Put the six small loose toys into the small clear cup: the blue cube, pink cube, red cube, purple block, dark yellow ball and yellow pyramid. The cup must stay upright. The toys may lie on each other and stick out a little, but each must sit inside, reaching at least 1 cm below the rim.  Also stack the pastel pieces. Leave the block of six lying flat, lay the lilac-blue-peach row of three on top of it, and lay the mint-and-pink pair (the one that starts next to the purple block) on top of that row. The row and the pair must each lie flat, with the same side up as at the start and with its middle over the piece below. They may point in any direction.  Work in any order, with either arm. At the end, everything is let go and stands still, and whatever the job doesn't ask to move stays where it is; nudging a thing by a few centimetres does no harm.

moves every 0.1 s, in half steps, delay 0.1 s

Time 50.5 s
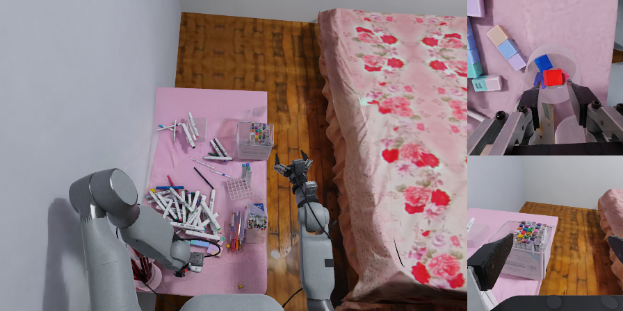C562 R554768396488526596599498513101e565769233 L450824293493600502487501401028e423667311

L554460485501496493500
L571478482502494490500
L592500470499492487500
L610512462498492486500
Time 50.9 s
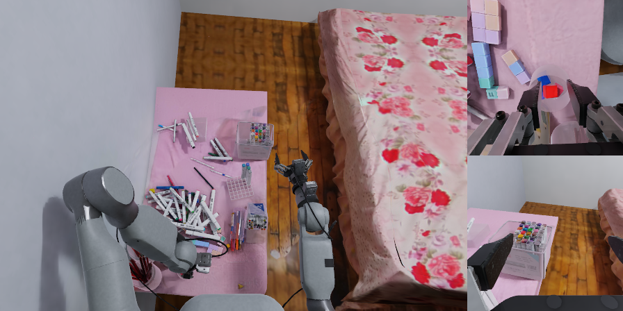C562 R554768396488526596599498513101e565769233 L461818290498600502492502400028e423664311

L620518460498490486500
L623520461500490485500
L623520461500492485500
L620520460498492486500
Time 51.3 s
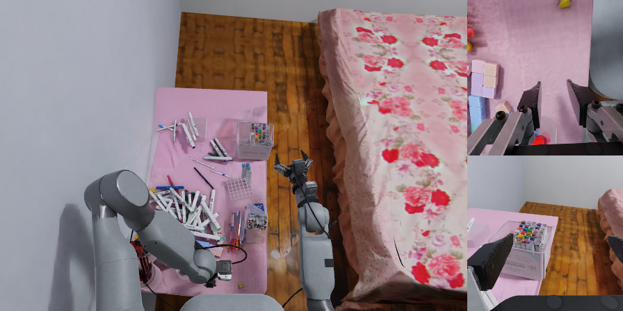C562 R554768396488526596599498513101e565769233 L483821282507600502499502400028e429676314

L598526470500492489500
L578534479500494491500e522580499
L546536486499496494500e505568496
L527536492
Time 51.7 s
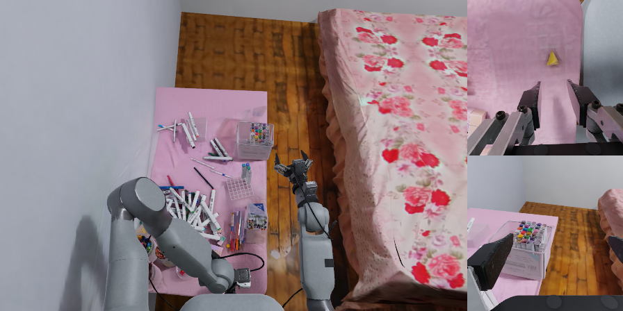C562 R554768396488526596599498513101e565769233 L501827277514599502504502400028e435690315

L509522500
L505508502
hold
hold
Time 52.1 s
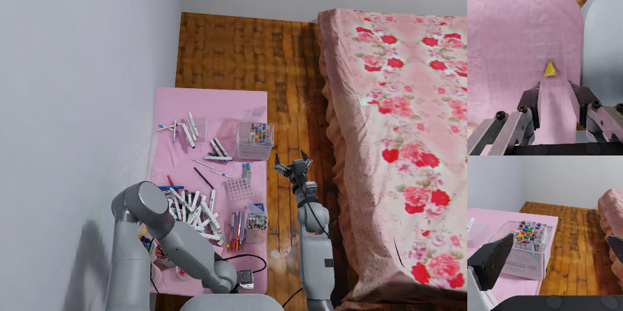C562 R554768396488526596599498513101e565769233 L503830276515599502505501400028e436695315

hold
L502506504
L503512503
L503510501
L502510499498498501500e491520495
L504514500e491524495
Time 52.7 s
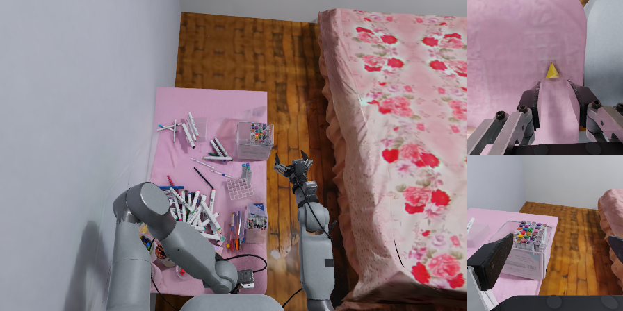C562 R554768396488526596599498513101e565769233 L503832277515599502505501400028e436696315

L504510500500496500500
L504510500
L504512500
L503510501
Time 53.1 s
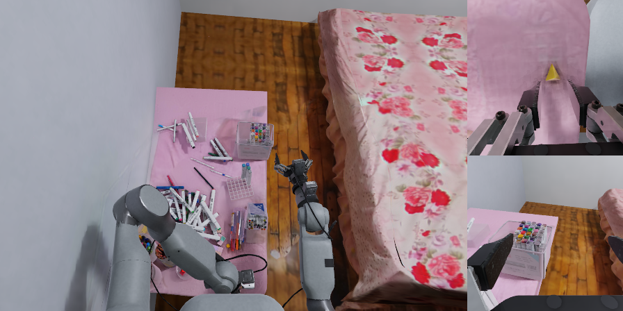C562 R554768396488526596599498513101e565769233 L504834277515599502507501400028e435700314

L502510499
L502510499
L502510499
L500510500e492512497
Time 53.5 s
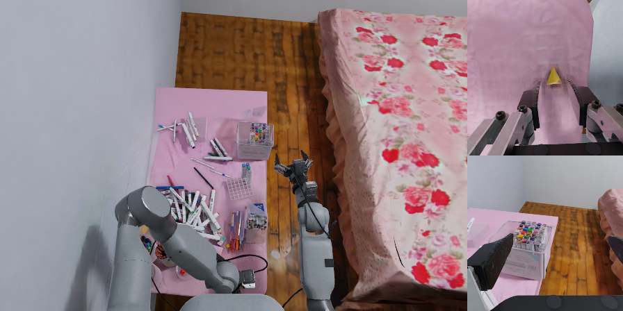C562 R554768396488526596599498513101e565769233 L505836277515599503507501400028e436701314

L499508498e491512495
L499506498
L502504499
L500504500
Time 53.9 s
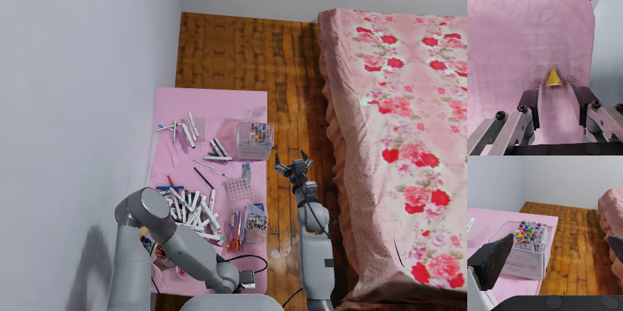C562 R554768396488526596599498513101e565769233 L505837277515599502507501400028e435703313

L500506500
L500506500
L500500500
hold
L500498500
L498496501
hold
L498498501500498500500
L499500498500496500500
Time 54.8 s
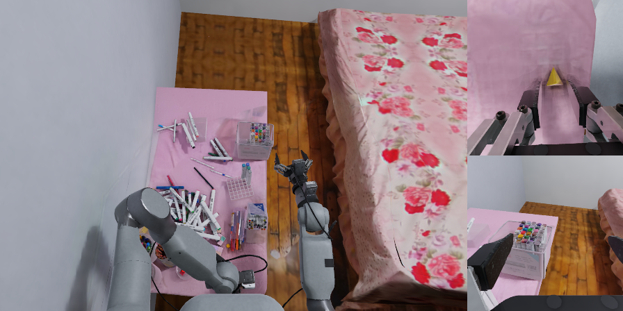C562 R554768396488526596599498513101e565769233 L504838277515599502507501400028e435703313

L499500498500496500495
L501500497500500500495
L501500497500500500495
L502500499500500500495
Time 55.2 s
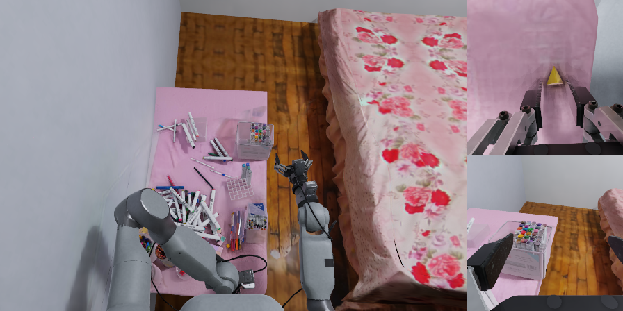C562 R554768396488526596599498513101e565769233 L504838277514599503509502400024e435704313

L501500497500500500495
L500498500500500500495
L500498500500500500495
L500498500500500500495
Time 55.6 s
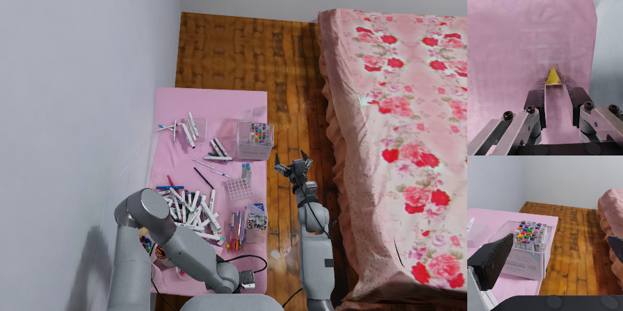C562 R554768396488526596599498513101e565769233 L504838277514599503509502400019e435704313

L500500500500500500495
L500500500500500500495
L500498500500500500508
hold
